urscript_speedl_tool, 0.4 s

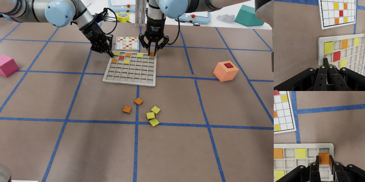R 88 465 663, 0 100 0, 100 0 -10, 25. L -105 479 659, 54 84 -5, 83 -55 -9, 0. Camera 500, 3 75 67, 100 -3 0

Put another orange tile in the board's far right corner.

speedl(in_tool([-0.001, 0.000, -0.001, 0.00, 0.00, 0.00]), a=5) # right
rq_move(254) # right
speedl(in_tool([0.000, 0.000, 0.000, 0.00, 0.00, 0.00]), a=5) # left
rq_move(255) # left
